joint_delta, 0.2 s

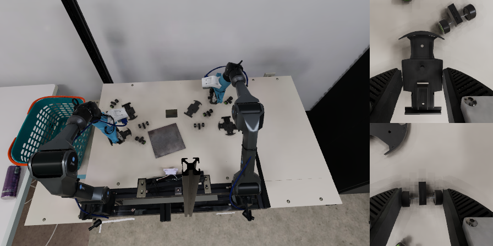R joints -2 131 -111 18 66 -93, 502 -224 168, 16 27 -95, 99 -8 15, 51. L joints -1 87 -55 -14 58 68, 275 238 203, 7 -20 -98, -87 -48 3, 49. Camera -172 -49 1061, 50 -2 -86, -5 -100 -1

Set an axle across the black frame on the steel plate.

R499471521499489501490 L380466539547429138487
